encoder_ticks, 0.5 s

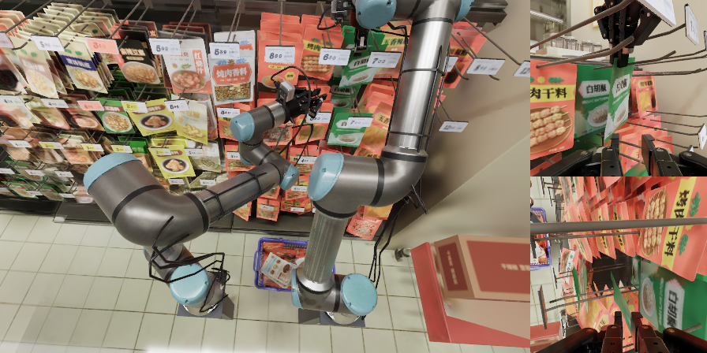R joints 86 -63 19 -63 -101 -270, 650 -222 1473, 28 -21 -94, 95 -6 29, 13. L joints 49 -84 110 -201 -101 -179, 553 -117 1373, 61 -79 -8, -79 -61 0, 26. Camera -129 43 1941, 53 1 -85, 5 -100 2
3026,1331,2262,1333,900,-1027,13,2602,1087,3305,-241,904,11,26

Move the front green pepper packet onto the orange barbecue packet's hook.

3024,1327,2249,1373,902,-1038,21,2602,1087,3305,-241,904,11,26
